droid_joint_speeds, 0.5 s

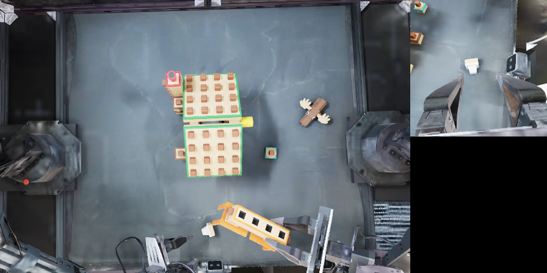R joints 53 -11 40 -76 58 -44, -169 -116 221, 19 88 -44, 83 -38 -40, 31. L joints -47 15 22 64 46 -104, -240 62 93, 18 -73 -66, -98 -21 -3, 52. Camera -8 15 856, 7 1 -100, -3 -100 -1

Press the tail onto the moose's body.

[0.07, -0.27, 0.29, 0.28, -0.24, -0.86, 1.00, 0.09, 0.13, -0.04, 0.01, -0.09, -0.07, 0.21]
